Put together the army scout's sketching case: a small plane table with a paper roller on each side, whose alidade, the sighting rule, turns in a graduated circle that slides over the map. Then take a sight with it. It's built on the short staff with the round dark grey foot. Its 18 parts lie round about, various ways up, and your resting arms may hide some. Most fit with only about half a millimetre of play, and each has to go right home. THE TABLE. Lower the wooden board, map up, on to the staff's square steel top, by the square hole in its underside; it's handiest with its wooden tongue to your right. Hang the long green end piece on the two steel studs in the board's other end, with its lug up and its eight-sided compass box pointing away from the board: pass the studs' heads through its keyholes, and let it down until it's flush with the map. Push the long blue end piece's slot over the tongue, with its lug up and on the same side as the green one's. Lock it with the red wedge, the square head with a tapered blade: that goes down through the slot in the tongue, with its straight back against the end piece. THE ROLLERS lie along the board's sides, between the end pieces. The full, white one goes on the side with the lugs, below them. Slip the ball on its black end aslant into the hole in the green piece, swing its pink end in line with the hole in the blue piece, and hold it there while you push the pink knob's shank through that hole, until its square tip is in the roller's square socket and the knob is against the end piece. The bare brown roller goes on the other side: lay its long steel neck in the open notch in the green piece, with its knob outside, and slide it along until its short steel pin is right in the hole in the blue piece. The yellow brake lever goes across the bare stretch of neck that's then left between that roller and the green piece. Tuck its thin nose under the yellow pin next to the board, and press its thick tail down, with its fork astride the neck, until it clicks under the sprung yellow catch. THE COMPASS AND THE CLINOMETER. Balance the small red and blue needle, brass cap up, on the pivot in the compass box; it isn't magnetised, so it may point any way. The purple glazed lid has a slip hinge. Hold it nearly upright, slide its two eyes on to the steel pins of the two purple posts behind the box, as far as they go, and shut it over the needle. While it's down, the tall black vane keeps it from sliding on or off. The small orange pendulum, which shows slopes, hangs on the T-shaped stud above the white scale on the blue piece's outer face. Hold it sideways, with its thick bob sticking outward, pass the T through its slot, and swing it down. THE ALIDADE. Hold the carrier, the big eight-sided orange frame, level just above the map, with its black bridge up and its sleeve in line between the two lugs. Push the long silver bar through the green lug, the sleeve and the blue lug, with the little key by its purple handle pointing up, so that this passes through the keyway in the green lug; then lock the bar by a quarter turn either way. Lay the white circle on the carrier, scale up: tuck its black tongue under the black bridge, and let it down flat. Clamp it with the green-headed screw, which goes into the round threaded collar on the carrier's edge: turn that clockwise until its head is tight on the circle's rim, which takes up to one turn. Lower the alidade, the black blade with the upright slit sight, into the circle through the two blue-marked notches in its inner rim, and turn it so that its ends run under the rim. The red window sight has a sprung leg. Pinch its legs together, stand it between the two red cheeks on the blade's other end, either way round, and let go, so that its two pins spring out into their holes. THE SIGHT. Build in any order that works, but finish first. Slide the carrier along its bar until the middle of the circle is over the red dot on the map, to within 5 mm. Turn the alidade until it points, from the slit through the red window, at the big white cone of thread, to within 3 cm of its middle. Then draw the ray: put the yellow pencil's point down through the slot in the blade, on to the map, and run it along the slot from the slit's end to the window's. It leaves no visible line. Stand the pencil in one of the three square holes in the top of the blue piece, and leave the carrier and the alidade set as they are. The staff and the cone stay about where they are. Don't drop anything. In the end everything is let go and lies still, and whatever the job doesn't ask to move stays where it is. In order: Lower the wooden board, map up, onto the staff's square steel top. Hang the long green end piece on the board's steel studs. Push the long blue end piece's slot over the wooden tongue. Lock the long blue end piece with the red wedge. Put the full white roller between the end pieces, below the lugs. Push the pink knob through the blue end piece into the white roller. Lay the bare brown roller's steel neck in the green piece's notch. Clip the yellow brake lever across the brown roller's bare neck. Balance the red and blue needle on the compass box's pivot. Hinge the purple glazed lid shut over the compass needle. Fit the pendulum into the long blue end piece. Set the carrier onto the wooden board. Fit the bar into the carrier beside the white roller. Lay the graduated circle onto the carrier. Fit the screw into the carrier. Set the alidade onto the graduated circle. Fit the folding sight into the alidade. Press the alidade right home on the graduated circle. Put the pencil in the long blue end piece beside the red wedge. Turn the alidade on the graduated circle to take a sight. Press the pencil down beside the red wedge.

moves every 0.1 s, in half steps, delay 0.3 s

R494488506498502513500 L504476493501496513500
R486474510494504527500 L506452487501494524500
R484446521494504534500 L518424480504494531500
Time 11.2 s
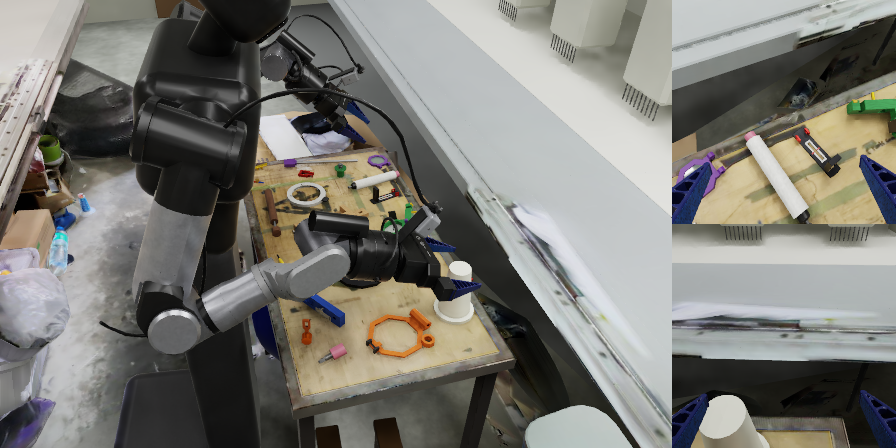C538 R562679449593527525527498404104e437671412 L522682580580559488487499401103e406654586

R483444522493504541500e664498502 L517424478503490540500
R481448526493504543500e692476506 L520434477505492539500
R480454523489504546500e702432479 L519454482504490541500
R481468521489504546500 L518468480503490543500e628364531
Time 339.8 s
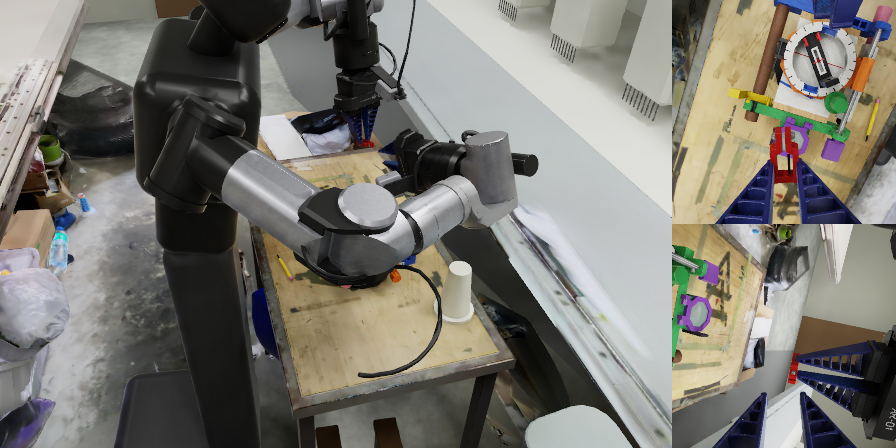C538 R522647501442532575474406520024e509622402 L517651513514597480420499439017e491596587

R497502505 Le494484501
L502498504
hold
hold
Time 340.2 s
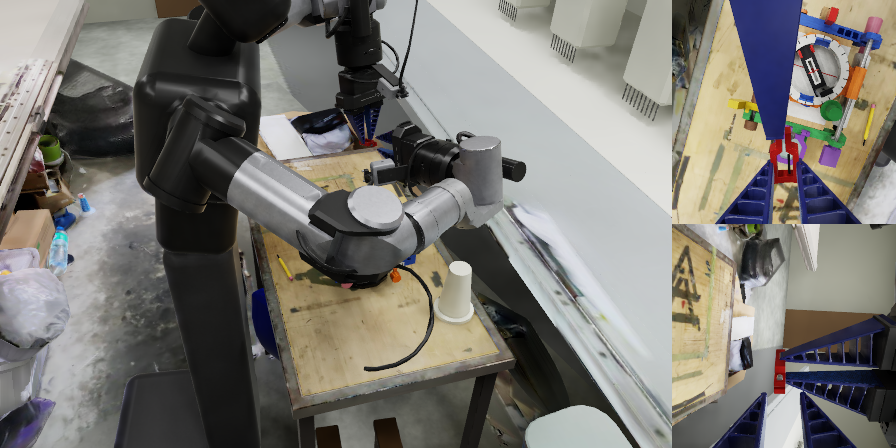C538 R521647508442525577484403520024e511626407 L517650512514597480420499440017e492594585

R487506516
R474512533500502500500
R468514534
R474512526501500503500
R481510521
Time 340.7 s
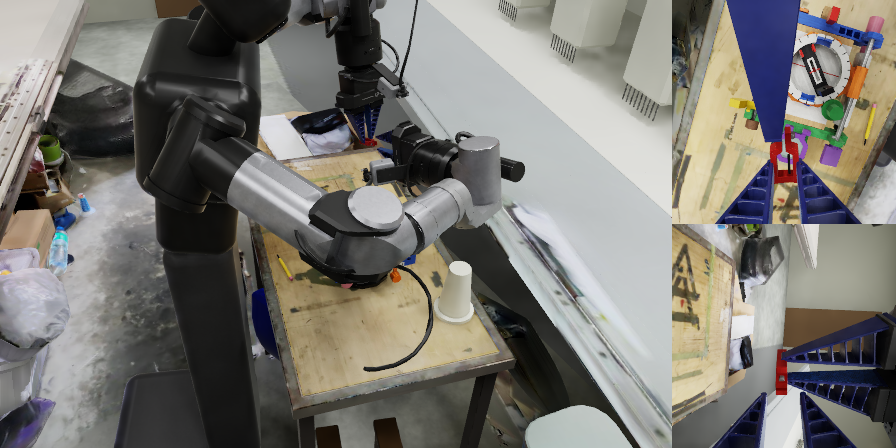C538 R521648510443525578484403520024e511626407 L517650512514597480420499440017e492594585

R482510517
R489504510
R493502503
hold
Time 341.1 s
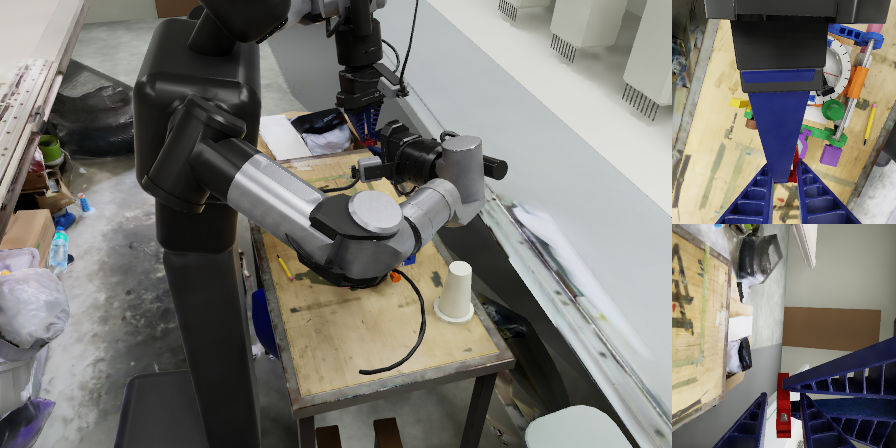C538 R516650516443524578485403520024e510628408 L517650513514597480420499440017e492594585

hold
hold
R499502502498500499476
R500502500500500500476
R500500500501500498490
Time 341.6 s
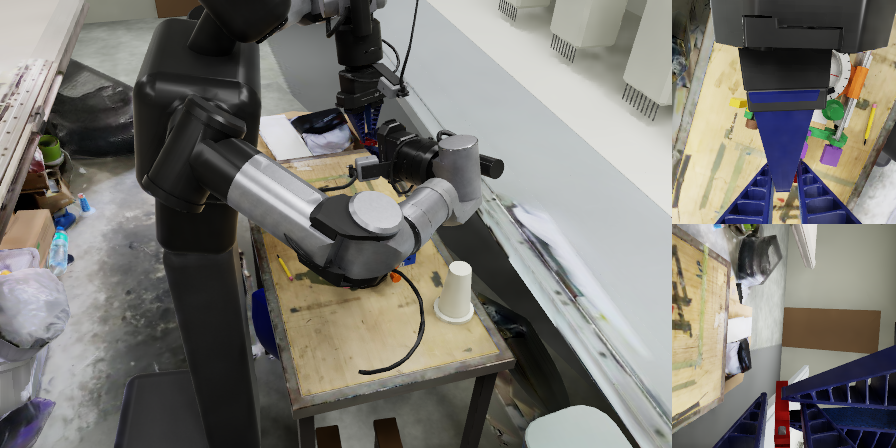C538 R515650516443524578485403520024e510628408 L517650513514597480420499440017e492594585

R500500500500500500493
R500500500500500500493
R500500500500500500493
hold
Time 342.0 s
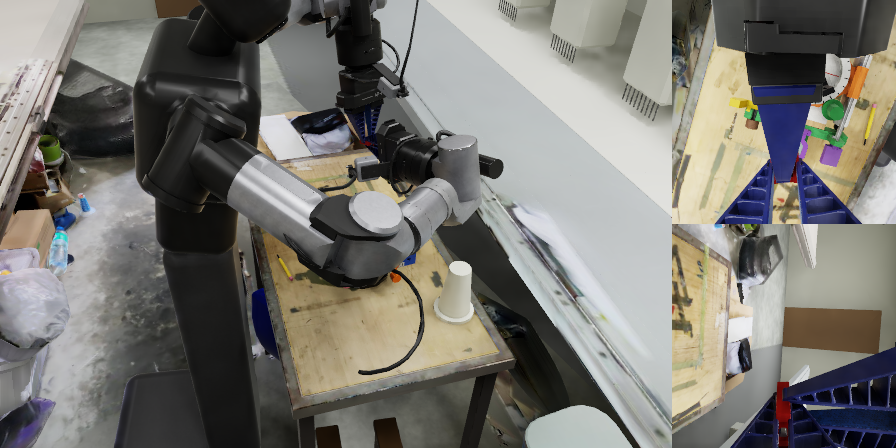C538 R515650516443525578485403520008e510628408 L517650513514597480420499440018e492594585

hold
hold
hold
L500500500500500500515
L500500500500500500515
L500500500500500500512
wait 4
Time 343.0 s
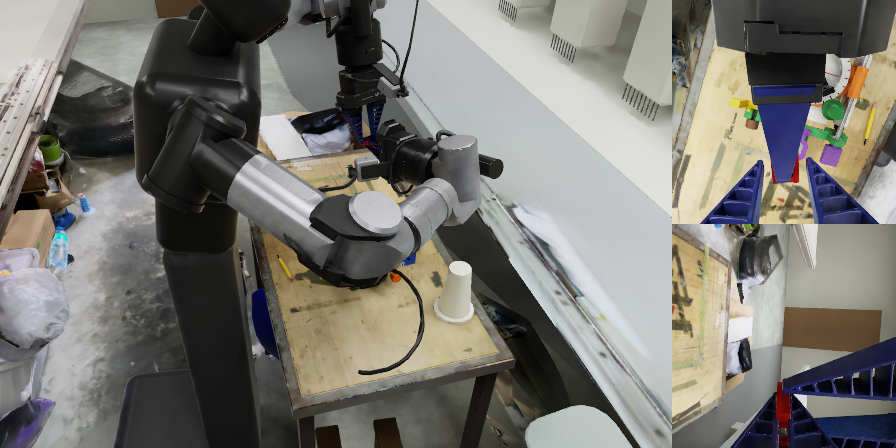C538 R515650516443525578485403520008e510628408 L517650513514597480420499440031e492593585

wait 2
L499490502
L497480505
L497466508
L496456509
L496452509
L495454508e483462503
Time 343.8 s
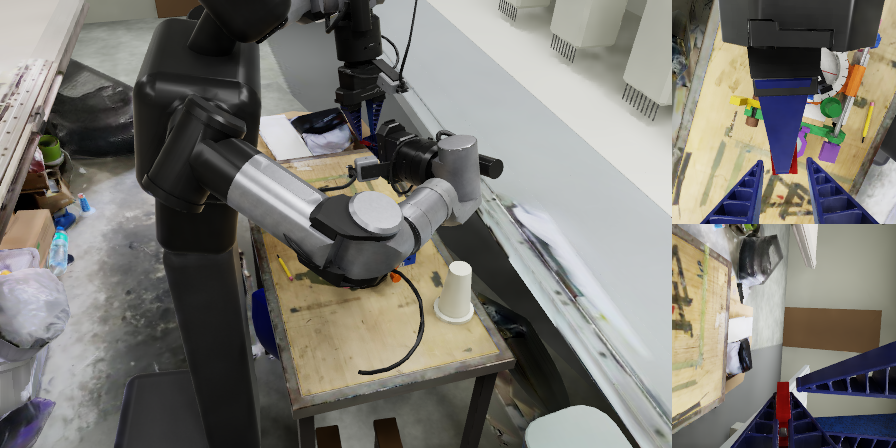C538 R515650516443525578485403520008e510628408 L516646514513597480420498440031e491591585

L498474503e486472503
L503492502
hold
hold
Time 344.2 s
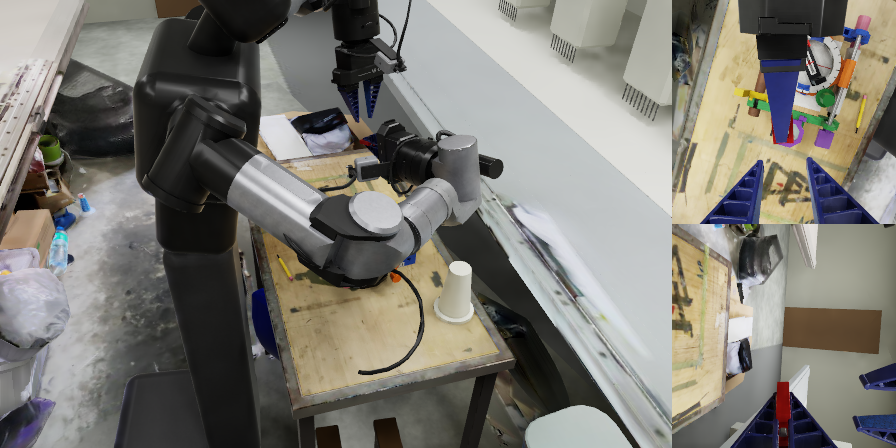C538 R515650516443525578485403520008e510628408 L515638515514597480420499440031e489587586

hold
R504498476506512502493 L501506491489504495508
R508498451512524503493 L503510485477508492508
R509498427517536506493 L501514479467512488500
R509494417519542508493 L502516475462514485500
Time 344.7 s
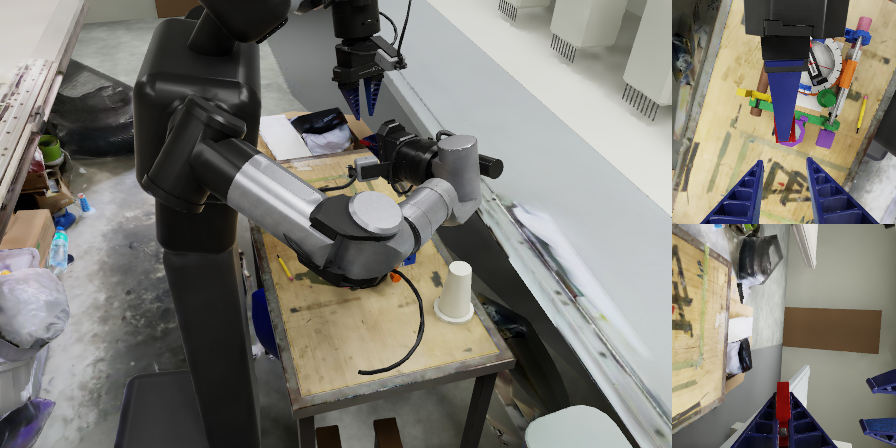C538 R515650516444524579486403519008e508629405 L516638515515596478420498440033e488587587

R508498414518540509493 L499518476462514485500
R509496417521540509493 L499518476462514485500
R508496433516532508493 L499518476460514484500
R504498450510524507493 L499520476460514484500
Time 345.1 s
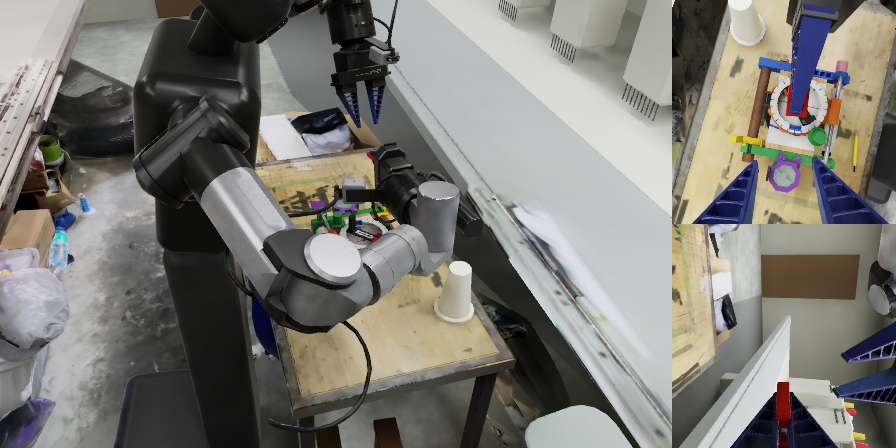C538 R519650500467511594494401510008e493631386 L517640510521586453414492449039e479593598

R502496475506512502493e455518488 L499520476461514487500
R500500493e477524502 L499520476460514488500e460564521
R502494501 L499518476458512487500e467580514
L500516474458512487500
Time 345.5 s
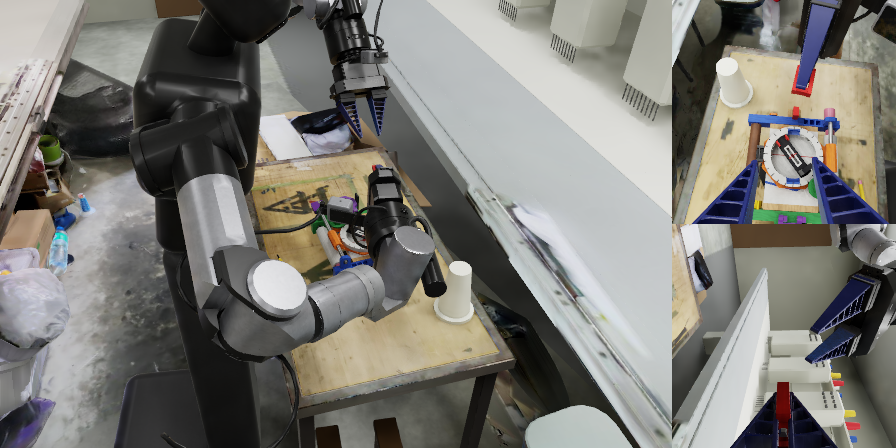C538 R520650487488501599500400501008e476632376 L518643503524562425407491464039e465604608

L504516476458512487500
L506516476457512489500
L507516478460512488500
Re492512502 L506514480462512489500e471672417
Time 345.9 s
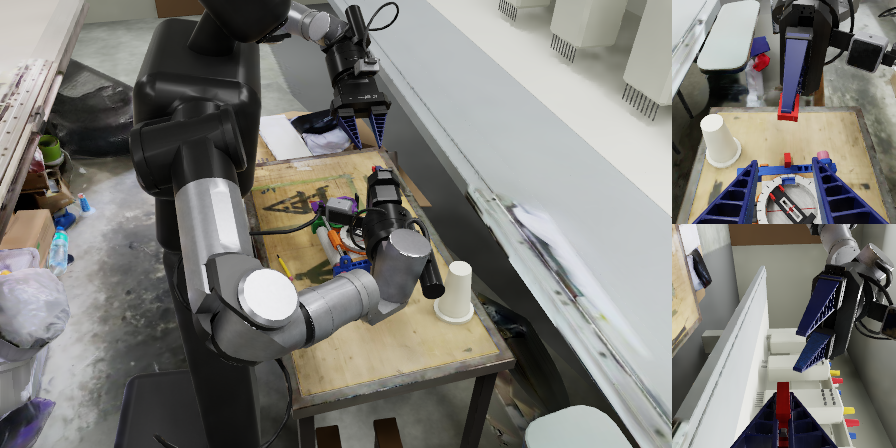C538 R520649488488500599499400500008e474634376 L518646498520537409403494476039e459619609

Re491514503 L505510484469508492500e466672387
L510506492476502494500
L508500498486500496500
L506498502e495524471
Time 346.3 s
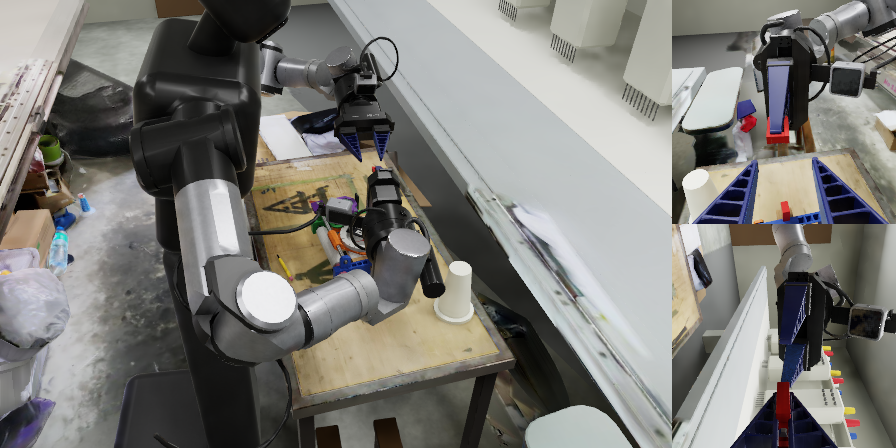C538 R520649488488500599499400500008e474635377 L518649492512509401401498488039e455648598

hold
hold
hold
hold
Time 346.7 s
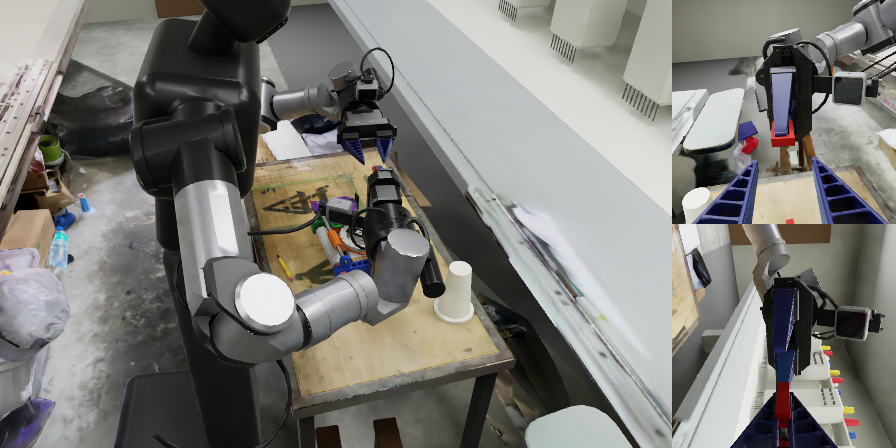C538 R520649488488500599499400500008e473636377 L519649492511500401401500489039e452664584

L503502478
L504500457
L502496453
L501496462e510524456
L501496469e506526454
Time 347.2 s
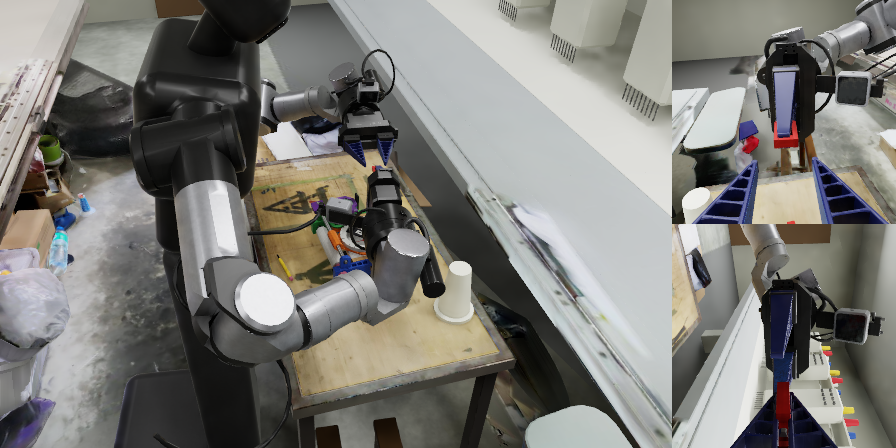C538 R520649488488500599499400500008e473636377 L520650489512501401401500488039e453665582

L501492477
L500496488
L499496494
L499498497
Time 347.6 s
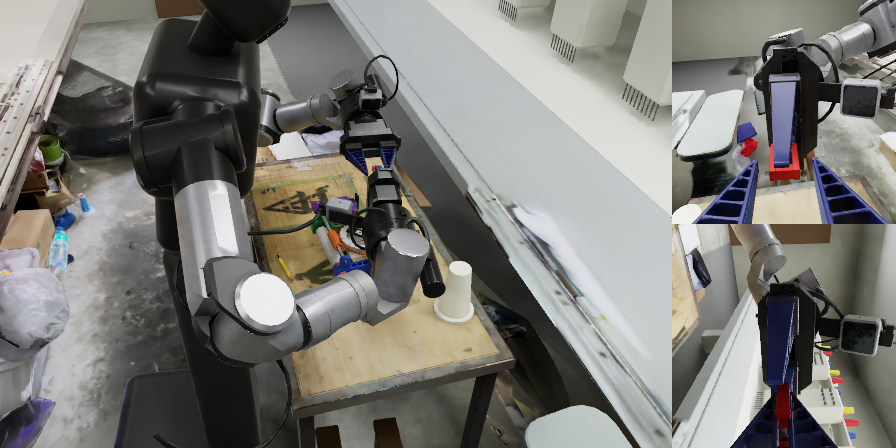C538 R520649488488500599499400500008e473636377 L521649482512501401401499488039e455668575

hold
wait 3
L498498499500500500460
L498498499500500500460
L500498500500500500476
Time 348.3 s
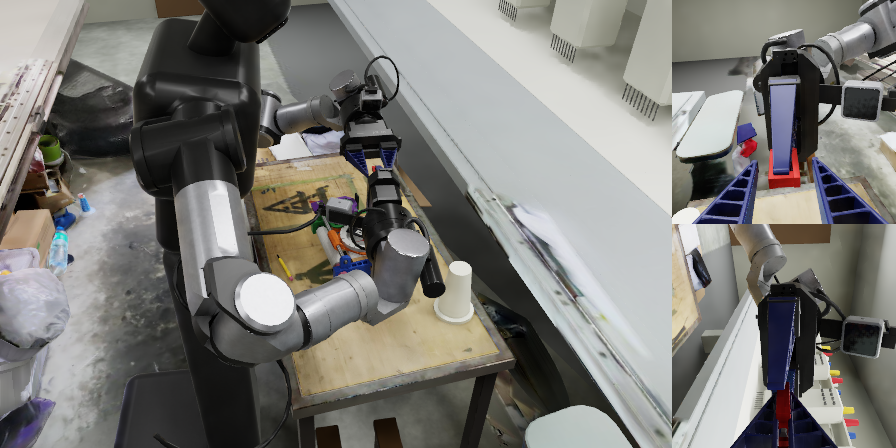C538 R520649488488500599499400500008e473636377 L520649481512500401401500488039e455668575

L498498499500500500482
L498500499500500500482
L498500499500500500482
hold
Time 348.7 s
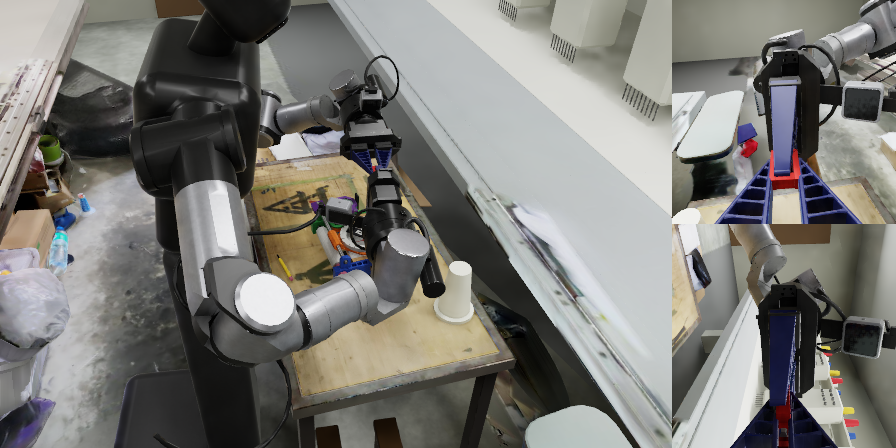C538 R520649488488500599499400500008e473636377 L521649481512500401401500488018e455668575

hold
hold
hold
R500500500500500500514
R500500500500500500510
R500500500500500500507
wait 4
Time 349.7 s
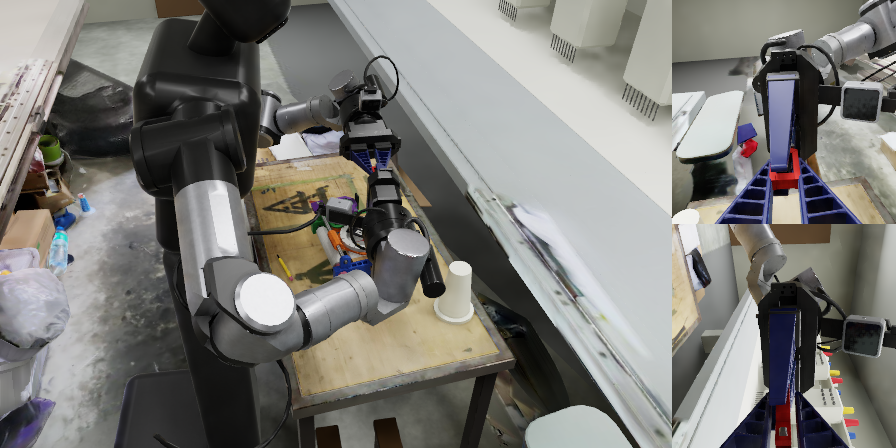C538 R520649488488500599499400500018e473636377 L520649480512500401401500488018e455668575

hold
R502500489
R503500478
R507500464
R509500453
R510502452
R510502452e483502496
R507500471e488508500
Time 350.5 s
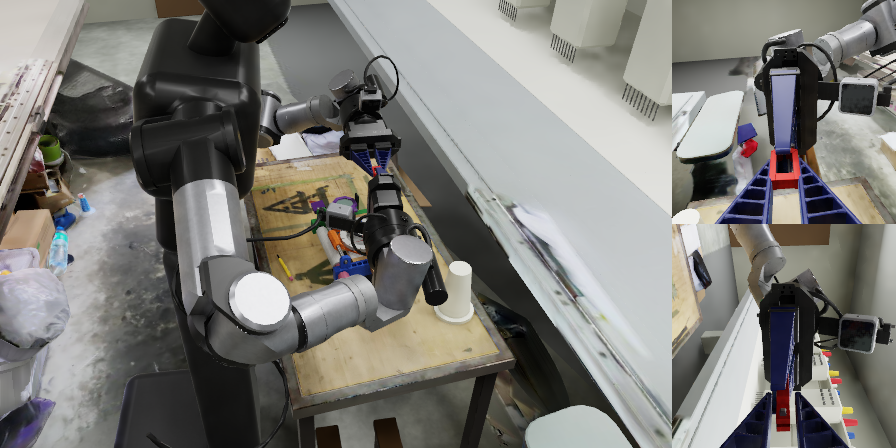C538 R521649481487500599499400500018e471635375 L520649481512500401401500488018e455668575

R505498492
hold
hold
hold
